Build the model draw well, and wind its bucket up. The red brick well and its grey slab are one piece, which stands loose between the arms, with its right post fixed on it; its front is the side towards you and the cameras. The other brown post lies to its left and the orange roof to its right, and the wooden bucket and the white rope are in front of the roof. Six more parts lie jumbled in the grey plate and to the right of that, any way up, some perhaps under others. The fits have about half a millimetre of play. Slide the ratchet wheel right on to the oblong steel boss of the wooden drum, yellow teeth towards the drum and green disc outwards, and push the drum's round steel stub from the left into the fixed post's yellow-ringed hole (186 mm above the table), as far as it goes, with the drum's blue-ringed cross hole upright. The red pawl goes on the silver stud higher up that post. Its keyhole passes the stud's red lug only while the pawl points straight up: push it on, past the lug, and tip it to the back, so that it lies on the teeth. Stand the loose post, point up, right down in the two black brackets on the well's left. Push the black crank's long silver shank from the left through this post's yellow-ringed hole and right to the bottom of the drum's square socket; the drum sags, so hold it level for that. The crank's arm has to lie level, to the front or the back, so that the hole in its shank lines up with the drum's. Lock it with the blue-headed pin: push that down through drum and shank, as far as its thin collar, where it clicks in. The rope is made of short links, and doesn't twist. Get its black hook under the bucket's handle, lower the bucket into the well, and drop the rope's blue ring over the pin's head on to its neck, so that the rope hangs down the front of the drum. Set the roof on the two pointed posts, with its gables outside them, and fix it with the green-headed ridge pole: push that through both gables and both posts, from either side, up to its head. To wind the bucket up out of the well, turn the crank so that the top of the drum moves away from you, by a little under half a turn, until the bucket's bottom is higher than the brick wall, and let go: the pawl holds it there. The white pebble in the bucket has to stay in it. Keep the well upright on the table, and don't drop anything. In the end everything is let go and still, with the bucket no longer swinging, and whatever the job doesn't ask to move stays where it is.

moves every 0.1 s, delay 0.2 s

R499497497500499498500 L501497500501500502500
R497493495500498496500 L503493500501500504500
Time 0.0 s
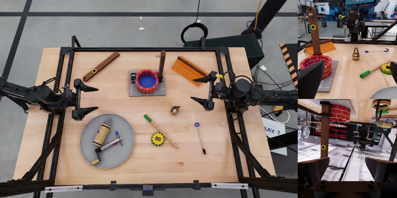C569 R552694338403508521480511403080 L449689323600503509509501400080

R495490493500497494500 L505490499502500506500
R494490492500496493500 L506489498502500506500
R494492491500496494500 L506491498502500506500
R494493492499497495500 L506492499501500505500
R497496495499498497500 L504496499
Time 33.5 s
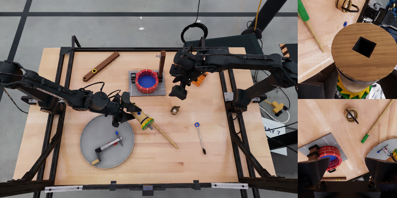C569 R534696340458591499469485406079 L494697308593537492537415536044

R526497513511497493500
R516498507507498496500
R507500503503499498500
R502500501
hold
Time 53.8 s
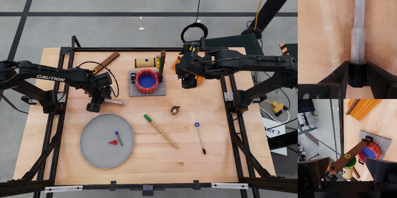C569 R537675359463571561501566424079 L444732336517599499482502402022

L500504500
L500503500
hold
hold
hold
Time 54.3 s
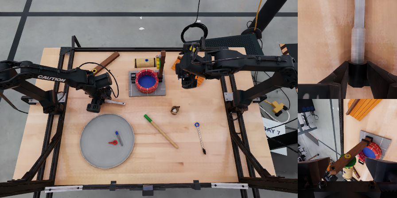C569 R537675359463571561501566424079 L444733336517598499482502402022

L500500500499500500521
L500500500499500500521
L501499500500500500518
L500500500
hold
hold
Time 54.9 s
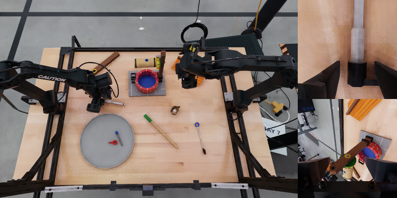C569 R537675359463571561501566424079 L445733336517598498481501402042

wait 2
L500500500500501500500
L501499499502505500500
L502498496503510500500
L504497495505516500500
L505497493506521500500
L506496492507524499500
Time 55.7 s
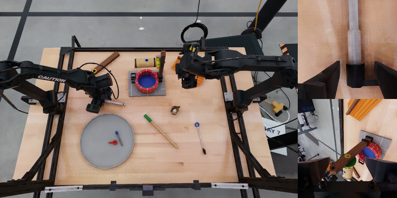C569 R537675359463571561501566424079 L445733335517599499473504404042

L506495491508527499500
L507494489510530500500
L507493488510533500500
L507493487511534500500
L507493486511534500500
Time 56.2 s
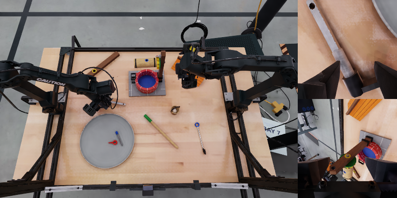C569 R537675359463571561501566424079 L448731331519598504433516428042

L507493485511534500500
L507492485511534500500
L506492485511533500500
L506492486510531500500
L505493487510529501500
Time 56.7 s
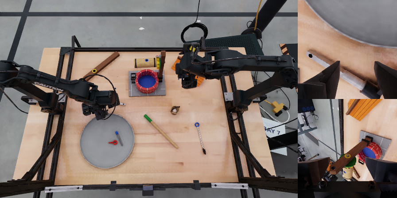C569 R537675359463571561501566424079 L451727324523597509405524482042

L504493487509526500500
L503494489508522500500
L502495491506518500500
L502496493505513500500
L501498496503508501500
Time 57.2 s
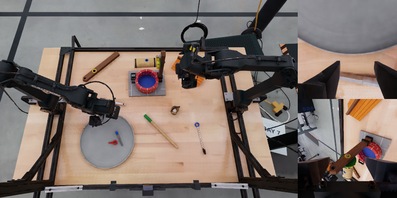C569 R537675359463571561501566424079 L454724318527595512408522532042

L500499498501504501500
hold
hold
hold
hold
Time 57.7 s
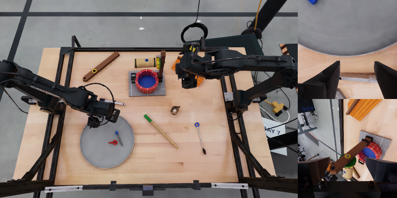C569 R537675359463571561501566424079 L454723317527595513410520539042

hold
L501500498500502500500
L504500491502509500500
L507500481504519500500
L510500472506527500500
L510500465508533500500
L508500461509537500500
L507501458509539500500
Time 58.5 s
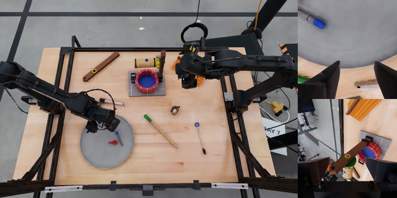C569 R537675359463571561501566424079 L457723309530595510425517564042

L505501457509539499500
L502502459509536499500
L500501463507530499500
L499502472506523499500
L499501483503514499500
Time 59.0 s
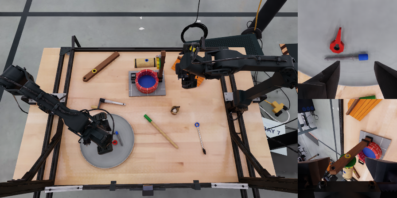C569 R537675359463571561501566424079 L460724287534594502486503599042

L499501493501506500500
hold
hold
hold
hold
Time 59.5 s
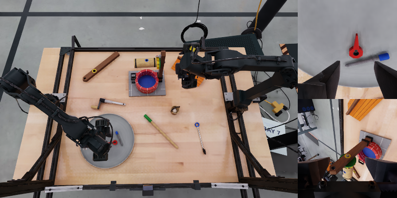C569 R537675359463571561501566424079 L460724283535594500498501600042

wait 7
L501501501
L502504501501499500500
L503506500
L503508500500499500500
L503508500
L502506501
L501505501
L501505501500499500500
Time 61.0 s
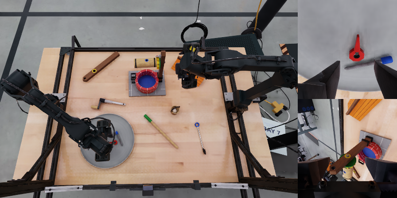C569 R537675359463571561501566424079 L461727283535594501496501600042

L502506500
L502506500
L502505500
L501503500
L501503501
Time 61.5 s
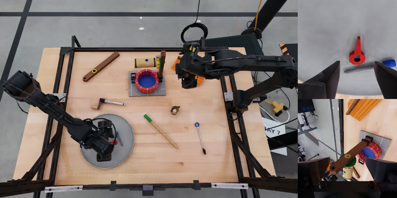C569 R537675359463571561501566424079 L462730283535594501495501600042

L501505501
L501505501
L501505500
L501506500
L501504500
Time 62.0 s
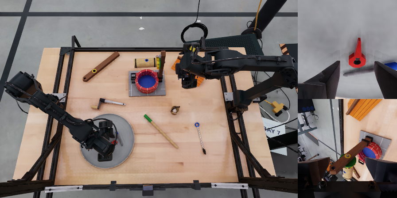C569 R537675359463571561501566424079 L462732283535594501495501600042

L501504501
L501505501
L501504501
L500502501500500500460
L500501501500500500460
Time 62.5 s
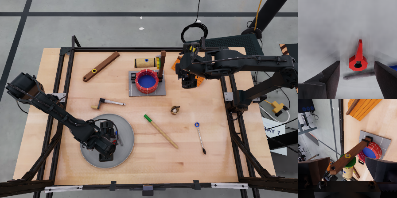C569 R537675359463571561501566424079 L463733283535594501495501600042

L500501500500500500472
L500500500500500500479
L500500500500500500479
L500501500500500501479
hold
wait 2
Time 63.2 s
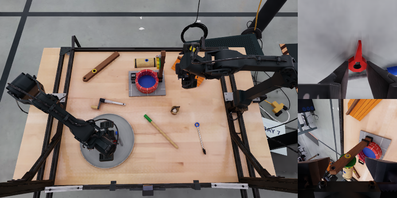C569 R537675359463571561501566424079 L463734283535594501495501600022

hold
L501496503499497500490
L505485513494490499490
L510470525489480497490
L512457537483470496490
L508449547480464495490
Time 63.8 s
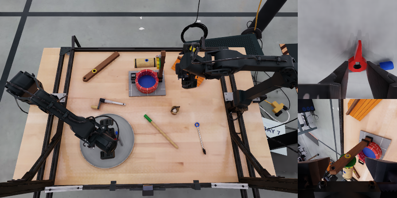C569 R537675359463571561501566424079 L465730287536593500486506599022

L503443554477460494490
L495443556476459493490
L487446553476461492490
L481453546478465492490
L479462538481470492490
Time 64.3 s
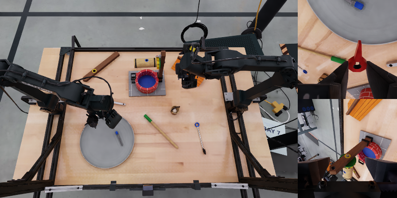C569 R537675359463571561501566424079 L465702313550587494429544555022

L481472528486477494490
L487483516492486496490
L495493505497495499490
L499498501
hold
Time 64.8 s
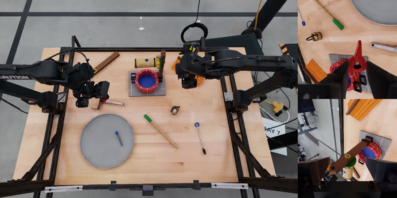C569 R537675359463571561501566424079 L458690325559580496421559518022

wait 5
L501499500499499499490
L505498501497497499490
L510497503495493498490
L516496505492490497490
L520495507489487495490
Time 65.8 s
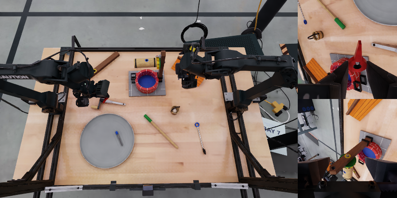C569 R537675359463571561501566424079 L459689325560580496421560513022

L524494509486485495490
L527492511484483494490
L530491513483481493490
L531491516481480493490
L532492519479480493490
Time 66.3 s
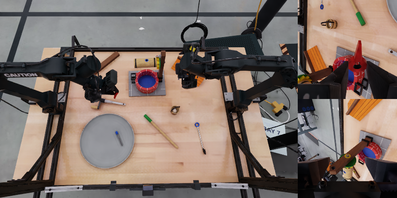C569 R537675359463571561501566424079 L470686329568573496427566482022

L533491521478480492490
L533490523477480491490
L532491525477480491490
L530492526477482491490
L528492528477483491490
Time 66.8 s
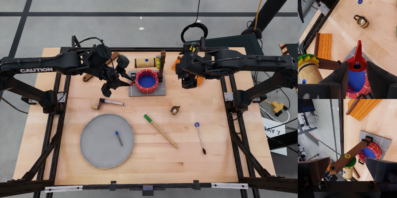C569 R537675359463571561501566424079 L487682340579562498452559436022

L526493529477484491490
L524493528477485491490
L521494527478487491490
L519495527480488491490
L516497525482490492490
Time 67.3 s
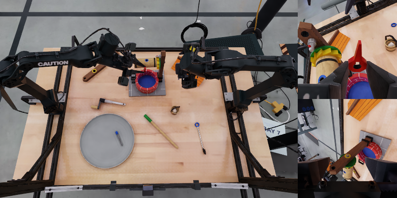C569 R537675359463571561501566424079 L500679353588548501483533407022

L513497522484491494490
L510497519486493495490
L507499516489495496490
L505499512492496496490
L503499506495498498490
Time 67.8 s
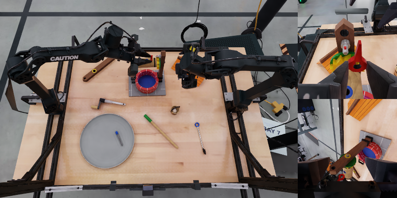C569 R537675359463571561501566424079 L507677365592538504502507400022

L501500502
hold
hold
hold
hold
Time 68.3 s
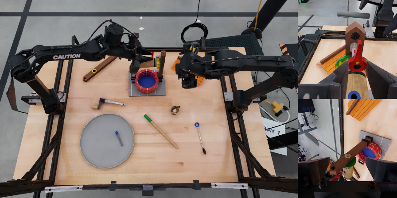C569 R537675359463571561501566424079 L508677367593536505505500400022

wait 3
L501501501
L502500501
L504499501
L505499500500500499490
L503500501
L504499501
L505499500
